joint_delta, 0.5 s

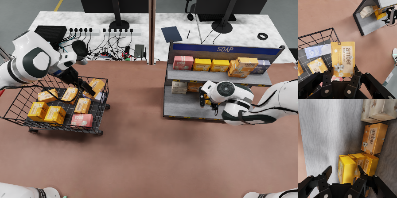R joints 19 16 -4 -131 -54 162 -27, 577 -378 98, 42 -16 -89, 91 7 42, 78. L joints -8 -10 -6 -127 -29 117 29, 471 314 314, -5 -43 -90, -49 -77 40, 58. Camera -6 10 1011, 54 1 -84, 2 -100 0

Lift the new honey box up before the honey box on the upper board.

R507525488515478511524501 L500500500500500500500460
